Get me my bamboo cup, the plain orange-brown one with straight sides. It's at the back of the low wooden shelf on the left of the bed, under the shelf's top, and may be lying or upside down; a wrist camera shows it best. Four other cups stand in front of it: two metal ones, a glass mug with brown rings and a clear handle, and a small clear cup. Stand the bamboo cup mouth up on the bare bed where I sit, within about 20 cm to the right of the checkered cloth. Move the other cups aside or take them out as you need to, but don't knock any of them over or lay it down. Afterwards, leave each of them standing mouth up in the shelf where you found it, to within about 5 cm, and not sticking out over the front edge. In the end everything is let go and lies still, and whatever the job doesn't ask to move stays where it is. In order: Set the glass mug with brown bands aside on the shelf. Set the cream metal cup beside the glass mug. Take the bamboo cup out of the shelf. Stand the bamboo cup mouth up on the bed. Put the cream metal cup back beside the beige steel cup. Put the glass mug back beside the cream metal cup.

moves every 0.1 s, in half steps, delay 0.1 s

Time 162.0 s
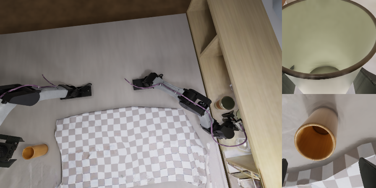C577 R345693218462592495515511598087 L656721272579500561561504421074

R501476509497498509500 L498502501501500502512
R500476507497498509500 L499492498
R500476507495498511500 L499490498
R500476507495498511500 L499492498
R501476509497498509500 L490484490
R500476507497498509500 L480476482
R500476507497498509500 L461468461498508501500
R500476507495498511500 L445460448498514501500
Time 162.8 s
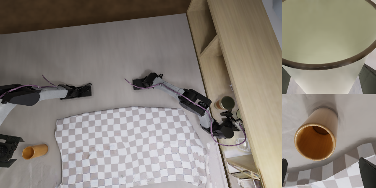C577 R345693218462592495515511598087 L654724272579501561561508421080

R500476507495498511500 L439446435495518496500
R500476507497498509500 L429428435490524492500
R501476509497498509500 L422426447489528491500
R500476507495498511500 L423426455486530490500
R500476507495498511500 L422432464487530492505
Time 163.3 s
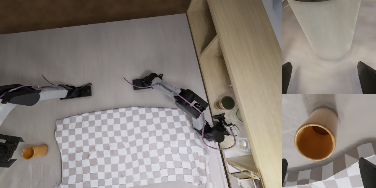C577 R345693218462592495515511598087 L641722265586502552551511415080

R500476507497498509500 L418438472487532492505
R501476509497498509500 L413444479489532491500
R500476507495498511500 L418448498490532492500
R500476507495498511500 L421452513492534496500
R500476507497498509500 L440454515492528496500
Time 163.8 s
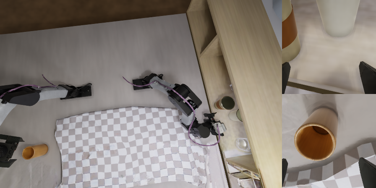C577 R345693218462592495515511598087 L625719266593503536536510407085

R500476507497498509500 L458454527489524495500
R500476507495498511500 L467460540489524495500
R500476507495498511500 L472464551488522496500
R500476507497498509500 L482464558487520495500
R500476507497498509500 L486464565487520495500
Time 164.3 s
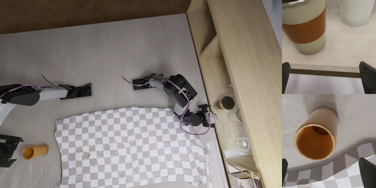C577 R345693218462592495515511598087 L617717277596505526526509404085

R500476507497498509500 L486468568489520495500
R500476507495498511500 L491470540489518495500
R500476507495498511500 L490470538489518495500
R500476507497498509500 L487472545489520495500
R501476509497498509500 L485470566489518495500
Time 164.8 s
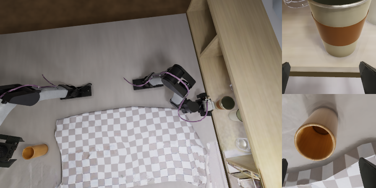C577 R345693218462592495515511598087 L616717292598507521520509402085

R500476507495498511500 L488472540491516494500
R500476507495498511500 L488474535491520494500
R500476507497498509500 L487476545492522496500
R500476507497498509500 L484474565492520496500
R500476507495498511500 L488472535491520494500
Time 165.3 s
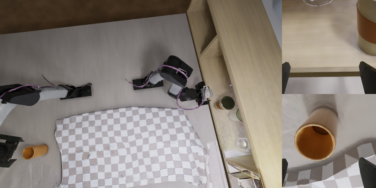C577 R345693218462592495515511598087 L614716310598509517516507402085

R500476507495498511500 L495476528493522493500
R500476507497498509500 L504480538494524495500
R500476507497498509500 L503480539494522495500
R500476507497498509500 L524482520494524492500
R500476507495498511500 L547484504495528489500
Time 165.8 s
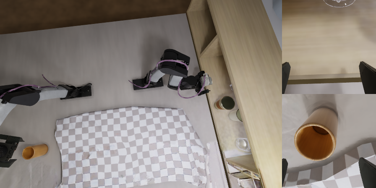C577 R345693218462592495515511598087 L617716321599509510510504401085

R500476507495498511500 L544488497497524492500
R500476507497498509500 L556492483497522492500
R500476507497498509500 L568488475498520489500
R500476507495498511500 L583494480499518488500
R500476507495498511500 L555488484500514490500
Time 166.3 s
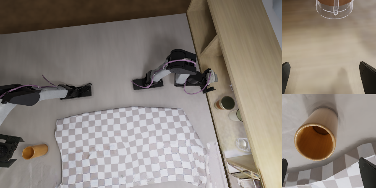C577 R345693218462592495515511598087 L631719322600506502502502400085

R500476507497498509500 L549486483499512491500
R500476507497498509500 L549484483500510493500
R500476507495498511500 L554486487500508493500
R500476507495498511500 L544490489499506496500
R500476507497498509500 L535490491499506496500
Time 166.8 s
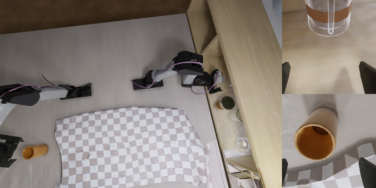C577 R345693218462592495515511598087 L641720321600504499499502400085

R500476507497498509500 L523488491501506497500
R500476507497498509500 L520486491501506497500
R500476507495498511500 L520486491
R500476507495498511500 L520486491
R500476507497498509500 L519488492
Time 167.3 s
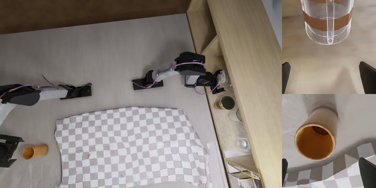C577 R345693218462592495515511598087 L644720320600504498498502400085

R500476507497498509500 L519488492
R500476507495498511500 L519488492
R500476507495498511500 L512486492
R501476509497498509500 L507486493
R500476507497498509500 L504484492
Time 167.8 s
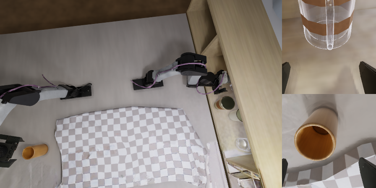C577 R345693218462592495515511598087 L647721320600504498498502400085

R500476507495498511500 L504484492
R500476507497498509500 L503486493
R500476507497498509500 L503486493
R500476507495498511500 L503486493
R500476507495498511500 L503484491
R500476507497498509500 L503484491
R501476509497498509500 L503484493
R500476507495498511500 L503484493
R500476507497498509500 L503484493
R500476507497498509500 L503484493
R500476507495498511500 L513484494
R500476507495498511500 L520484494
R500476507497498509500 L542486493
R500476507497498509500 L554492494
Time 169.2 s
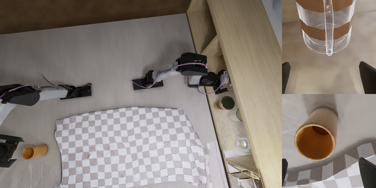C577 R345693218462592495515511598087 L650720320600503497497502400085

R500476507495498511500 L559494494
R500476507495498511500 L556490493
R500476507497498509500 L537488494
R500476507497498509500 L533486495
R500476507497498509500 L530488494
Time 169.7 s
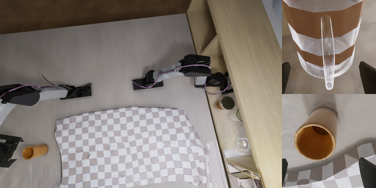C577 R345693218462592495515511598087 L661721320600504497497502400085

R500476507495498511500 L530490494
R500476507495498511500 L525490495
R500476507497498509500 L523490494
R500476507497498509500 L521490495
R500476507497498509500 L521490495
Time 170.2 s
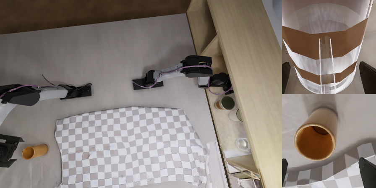C577 R345693218462592495515511598087 L666721319600503497497502400085

R500476507495498511500 L517490496
R500476507495498511500 L515490494
R500476507497498509500 L515488494
R500476507497498509500 L511490495
R500476507497498509500 L507490495
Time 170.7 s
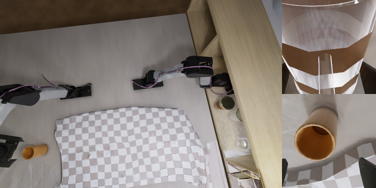C577 R345693218462592495515511598087 L669721319600503497497502400085

R500476507495498511500 L504492495
R500476507495498511500 L504490495
R500476507497498509500 L504490495
R500476507497498509500 L504490495
R500476507495498511500 L504490495
R500476507497498509500 L504490495
R500476507497498509500 L502492496
R500476507495498511500 L501492497
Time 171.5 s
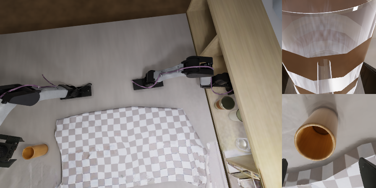C577 R345693218462592495515511598087 L669721319600503497497502400085

R500476507495498511500 L501494497
R500476507497498509500 L501494497
R500476507497498509500 L501494497
R500476507495498511500 L501494497
R500476507495498511500 L501494497
R500476507497498509500 L501494497
R500476507497498509500 L501494497
R500476507497498509500 L502494499
R500476507495498511500 L502494499
R500476507495498511500 L502494499500500500460
R500476507497498509500 L500494500500500500460
R500476507497498509500 L499494498500500500460
R500476507495498511500 L499494498500500500460
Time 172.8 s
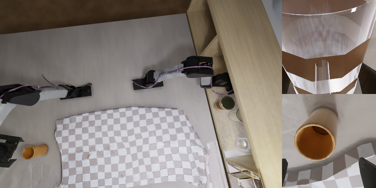C577 R345693218462592495515511598087 L669721319600503497496502400079

R500476507497498509500 L499494498500500500460
R500476507497498509500 L504484499501500497490
R500476507495498511500 L511474498498500494490
R500476507495498511500 L496462498499500491490
R500476507497498509500 L480452499499500488490
R501476509497498509500 L451452499499500491490
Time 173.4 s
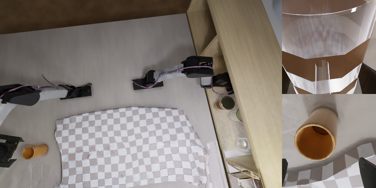C577 R345693218462592495515511598087 L668721319600503497496502400079

R500476507497498509500 L425452500500500493490
R500476507497498509500 L418450500500500493490
R500476507495498511500 L416450502499500491490
R500476507495498511500 L413450501499500491490
R500476507497498509500 L416448502499500491490
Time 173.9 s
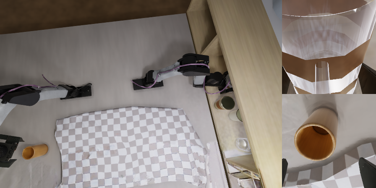C577 R345693218462592495515511598087 L653720320600506497496502400079

R500476507497498509500 L416448502499500491490
R500476507497498509500 L415446500499500491490
R500476507495498511500 L418446500498500489490
R500476507495498511500 L420444499499500488490
R500476507497498509500 L417444499498500487490
